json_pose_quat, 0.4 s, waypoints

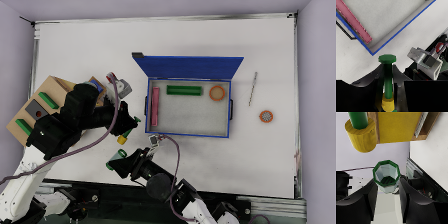R 195 61 208, 45 88 -16, -5 -15 -99, 34. L 327 5 237, 18 -63 -76, -50 -72 48, 13. Camera 327 -194 896, 5 13 -99, 4 -99 -13
{"right": {"position": [0.195, 0.061, 0.208], "rotation": [0.627, -0.742, 0.171, -0.162], "gripper": 0.034}, "left": {"position": [0.327, 0.005, 0.237], "rotation": [0.304, 0.911, -0.220, 0.170], "gripper": 0.013}}

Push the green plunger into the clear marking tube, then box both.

{"right": {"position": [0.202, 0.085, 0.227], "rotation": [0.679, -0.707, 0.146, -0.132], "gripper": 0.000}, "left": {"position": [0.317, 0.006, 0.237], "rotation": [0.319, 0.903, -0.233, 0.167], "gripper": 0.000}}
